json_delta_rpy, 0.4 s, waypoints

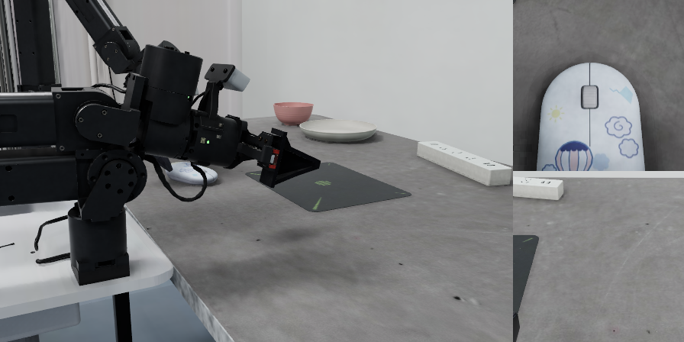R 235 -325 117, 96 -9 -26, -8 -100 4, 89. L 224 15 38, 26 -58 -77, -92 -40 0, 89. Camera -105 -855 273, 46 85 -27, 88 -48 0

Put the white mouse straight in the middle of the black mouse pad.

{"left": {"position": {"x": 5.1, "y": -6.0, "z": -20.9}, "rotation": {"roll": 0.0, "pitch": -0.1, "yaw": 0.3}}}
